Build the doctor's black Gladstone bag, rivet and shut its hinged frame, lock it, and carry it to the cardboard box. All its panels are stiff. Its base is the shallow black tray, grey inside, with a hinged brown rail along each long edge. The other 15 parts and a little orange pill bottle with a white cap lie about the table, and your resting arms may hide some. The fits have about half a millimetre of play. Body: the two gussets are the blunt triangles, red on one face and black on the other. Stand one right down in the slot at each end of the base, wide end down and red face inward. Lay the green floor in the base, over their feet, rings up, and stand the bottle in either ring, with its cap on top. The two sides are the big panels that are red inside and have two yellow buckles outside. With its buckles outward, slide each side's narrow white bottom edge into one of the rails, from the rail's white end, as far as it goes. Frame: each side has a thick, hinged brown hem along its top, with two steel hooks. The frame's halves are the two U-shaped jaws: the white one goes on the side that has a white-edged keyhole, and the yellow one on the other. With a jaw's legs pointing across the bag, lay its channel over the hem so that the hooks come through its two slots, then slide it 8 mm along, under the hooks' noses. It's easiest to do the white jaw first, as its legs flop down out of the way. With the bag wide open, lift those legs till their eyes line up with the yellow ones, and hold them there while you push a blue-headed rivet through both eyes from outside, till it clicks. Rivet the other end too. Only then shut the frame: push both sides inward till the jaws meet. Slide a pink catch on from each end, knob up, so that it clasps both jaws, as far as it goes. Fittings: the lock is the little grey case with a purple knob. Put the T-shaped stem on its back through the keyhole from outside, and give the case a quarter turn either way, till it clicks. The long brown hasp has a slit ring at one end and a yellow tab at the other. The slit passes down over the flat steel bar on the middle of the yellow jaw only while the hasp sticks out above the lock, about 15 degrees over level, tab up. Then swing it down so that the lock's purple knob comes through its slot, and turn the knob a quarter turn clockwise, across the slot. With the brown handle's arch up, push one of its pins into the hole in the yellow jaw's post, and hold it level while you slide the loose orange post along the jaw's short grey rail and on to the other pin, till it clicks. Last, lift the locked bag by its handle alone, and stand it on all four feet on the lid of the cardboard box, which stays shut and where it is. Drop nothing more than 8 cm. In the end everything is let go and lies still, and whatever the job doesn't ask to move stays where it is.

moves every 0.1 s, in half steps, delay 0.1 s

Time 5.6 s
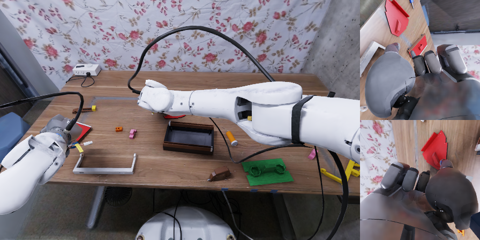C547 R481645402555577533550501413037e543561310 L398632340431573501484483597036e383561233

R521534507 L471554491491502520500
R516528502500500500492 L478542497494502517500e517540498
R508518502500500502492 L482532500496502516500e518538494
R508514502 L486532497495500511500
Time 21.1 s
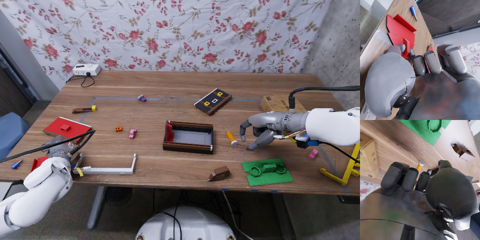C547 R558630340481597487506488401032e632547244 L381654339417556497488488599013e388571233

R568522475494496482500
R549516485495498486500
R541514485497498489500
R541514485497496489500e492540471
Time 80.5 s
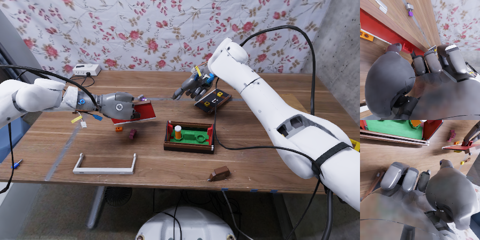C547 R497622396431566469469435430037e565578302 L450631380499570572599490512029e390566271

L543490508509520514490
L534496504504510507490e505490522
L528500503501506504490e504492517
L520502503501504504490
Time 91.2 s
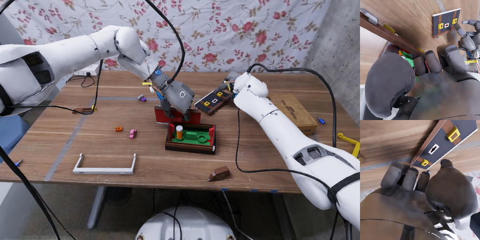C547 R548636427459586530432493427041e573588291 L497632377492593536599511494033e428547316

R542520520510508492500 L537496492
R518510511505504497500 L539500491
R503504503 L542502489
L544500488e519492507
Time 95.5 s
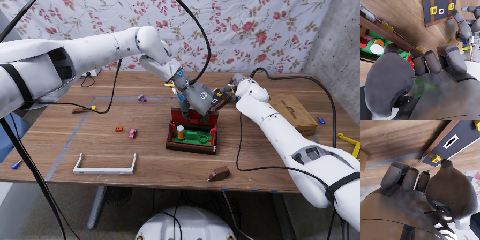C547 R555639431464586536429500430041e573588292 L515631374494593535599509492050e437545318

L493504504
L493502502
L495500503
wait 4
R492518506 L500478492
R489532512 L501460486
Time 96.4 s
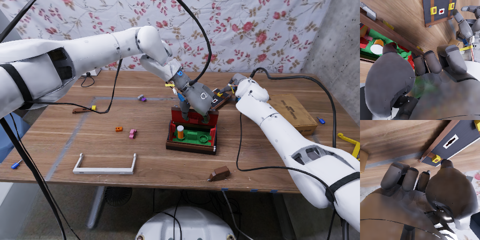C547 R555640431464586537429501430041e572587292 L513631374492593536599511493051e436545318

R487532509498498500500 L507458489
R490520508 L503464495
R492512508 L502470492
R492512506 L502470492
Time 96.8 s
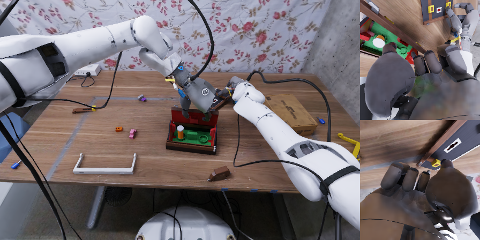C547 R553645433464586536429501429041e570586294 L514625371492593536599511493051e433543318

R493512504 L501474494e487474503
R493508502 L501478494e489472503
R493506502 L496486499
R493508502 L495492503
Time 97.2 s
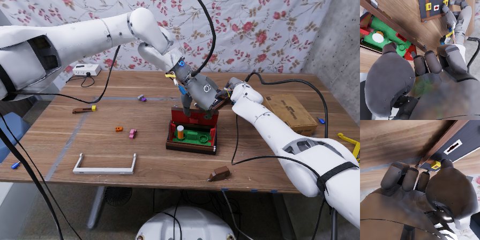C547 R552647434464586536429501429041e568584296 L515621370493593536599511493051e431540318

R493512504
R493514504
R493510504
R494504501500500500460
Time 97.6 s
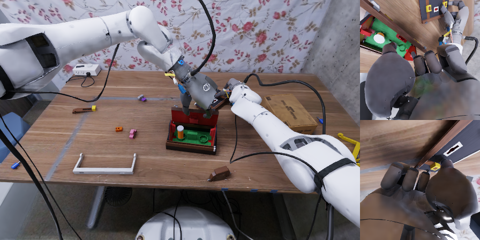C547 R552649435465586536429501429041e567583297 L514620370493593536599511493051e431539318

R494504499500500502460 Le500490502
R497502497500500502486 Le500490502
R499502498500500500487
R500502498500500500487
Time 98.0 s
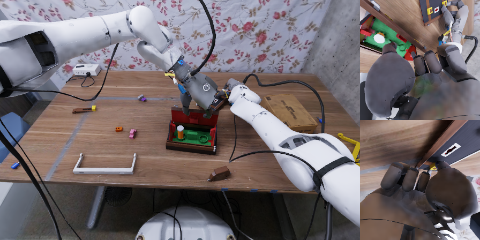C547 R551649435464586536430500429016e566583298 L514620370493593536599511493051e431538319

R500504498498500500487
hold
hold
hold
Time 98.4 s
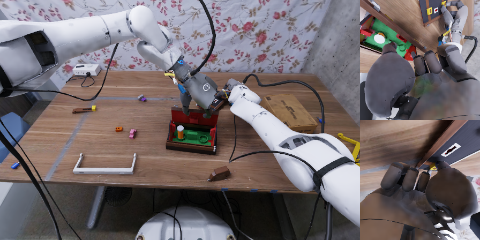C547 R551649435464586536429500429016e566583298 L514620370493593536599511493051e431538319

hold
R500470500
R500442500
R501420496505494495490
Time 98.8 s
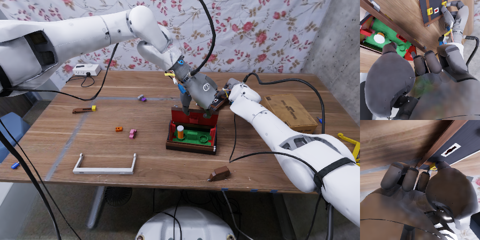C547 R551646434464587535429499429016e568584297 L514620370493593536599511493051e431538319

R499422485506492491490
R502442482506492491490
R501448471507488487490
R501446461509482481490
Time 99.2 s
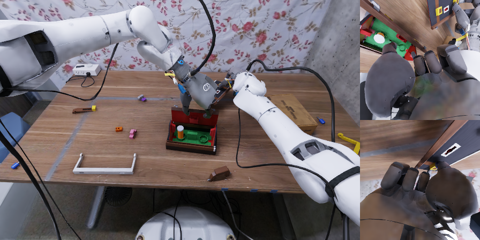C547 R550632432466587536433505426016e574586293 L514620370493593536599511493051e431538319

R503448462509482481490
R504450460509482481490 Le500486502
R504444458509482480490 Le500486502
R503448464509482481490 L496500501
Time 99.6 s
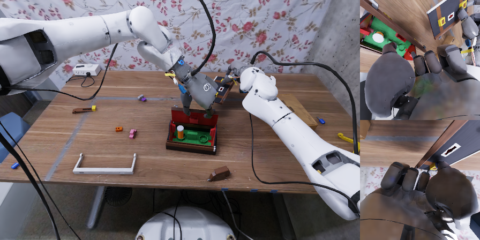C547 R551619424474589538446519418016e585588286 L515620370493593536599510493051e431537319

R501448463509482481490
R502444459509480480490
R503450464509482481490
R505450464509484480490 L490494498492490498500
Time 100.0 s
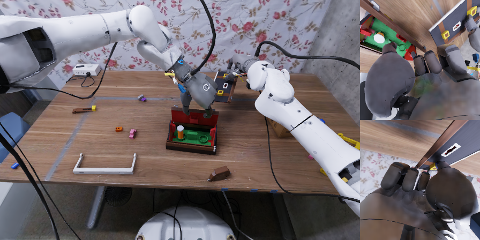C547 R550610418479589540458528414016e594587282 L514620370493593536599511492051e431537319

R503444462509482478490 L482482496486480497500
R500448467511482482490 L477482501488478497500
R503448464511482482490 L475482500486478497500
R506446458509480478490 L475482494482474498500e475490494
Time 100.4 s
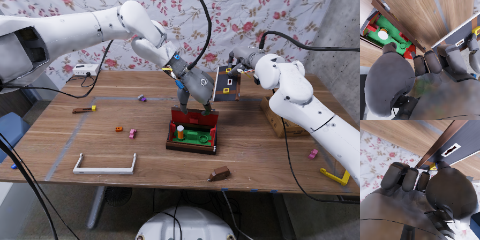C547 R550599410486589543475539412016e604582277 L511616369491596526600508505051e427536318

R506454466509484481490e548466481 L478486497486480499500e479488495
R506454465509482480490 L471484501488478499500
R505452454512478476490 L470476497484470498500
R504464468508484483490 L478484499490480500500
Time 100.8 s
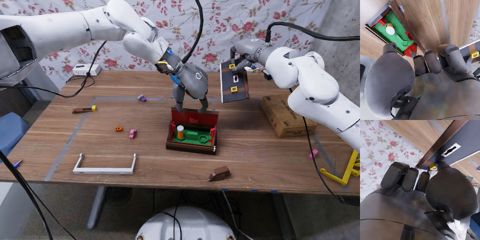C547 R550590403492588547491546412016e612577274 L508613367489598515598508519051e423535317

R506474466508486483490 L476486498488480499500
R501472455509478478490 L477480494482474498500
R501470445513474472490 L472478495480468497500
R507478444513474470490 L474480496480468497500
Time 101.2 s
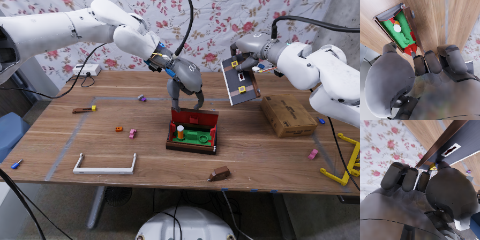C547 R549584395497585552510552415016e620569268 L504609366490599502593509535051e417534314

R505492444513474470490 L481484491480468497500
R505502444513474470490 L485486492480468497500
R506516442511474472490 L495488488480468497500
R504524441511474470490e520458449 L498490489480468497500
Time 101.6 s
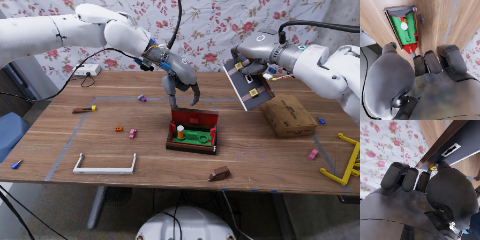C547 R549581385502579561535556425016e628557259 L502605365494599486583513554051e411534311

R504538441509474469490e514472452 L508494485478470497500
R500548438508474473490 L514500485478470497500
R502560439508474473490 L524504485478468497500
R502570439509474471490e503506453 L529508482478470497500
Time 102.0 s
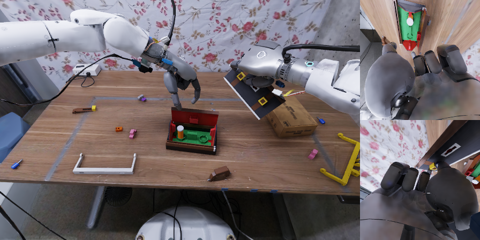C547 R549585373505571570561554442016e632550250 L505603363502595469568521571051e407534308

R502582439507476473490e495540452 L534510479480472497500
R501576445505480479490 L536514480480472497500
R503550464503486486490 L527512482486482499500
R501550463504486484490e491538467 L530512485486484499500
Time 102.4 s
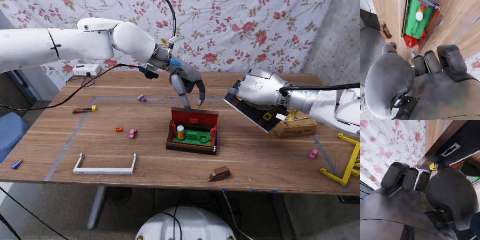C547 R549597364506566575577545454016e632552243 L511604361510591460555529578051e406536307

R501556461509482480490e488548462 L542512487484478496500
R498548467507484487490 L541512485486482497500e511522505
R498548465505484487490 L542512481486482497500
R501556461509482481490e492522471 L547512483482478496500
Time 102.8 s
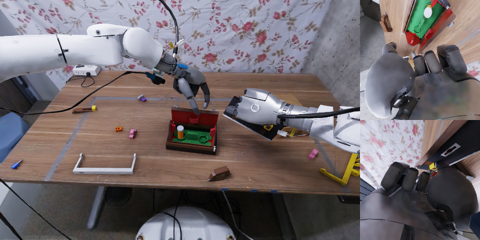C547 R549607358504561579586537466016e630557238 L517606360518587454544535583051e408538308

R501552463506484483490e491528471 L543512482486484497500
R501552463506486485490 L543512484486484497500
R499556461509482481490 L546512486484478496500
R499556461504484484490 L543512486486482497500
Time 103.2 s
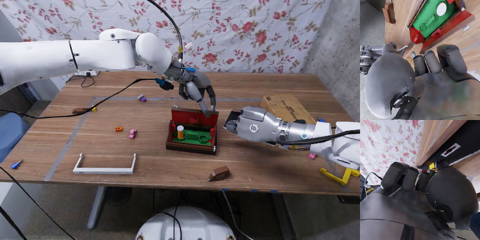C547 R549618350502554584595526481016e629560233 L525609359528580448530544585051e411541310

R497554460503486486490e494512482 L542510481488484497500
R496546466505486487490e493518480 L539510485488484497500
R495544468503488488490 L537508484488486497500
R498536475502490490490 L532508487490488498500
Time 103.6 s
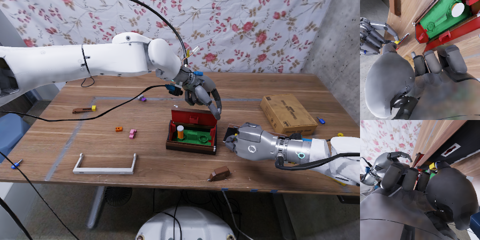C547 R549627344499552586598516491016e628562230 L532610356536576445520551584051e415544311

R497522485501494494490 L521506491494494499500
R492518492501496496490e493516494 L512502493
R486514497e491522496 L505502497
R484510498
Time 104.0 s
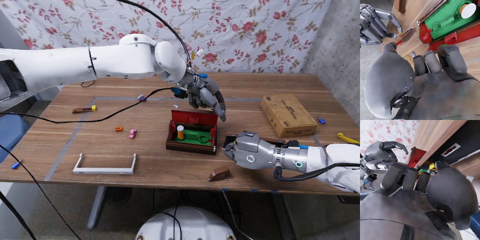C547 R548632342498551586599513494016e628563230 L534611355538574445519552583051e417545312

R485506501
R487508501502498499490
R487508503
R487506503
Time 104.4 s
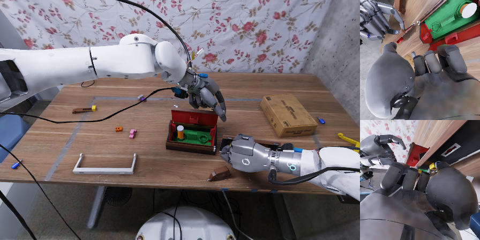C547 R545634341497551586599512496016e627565230 L534611355538574445519552583051e417545312

R493504504
hold
hold
hold
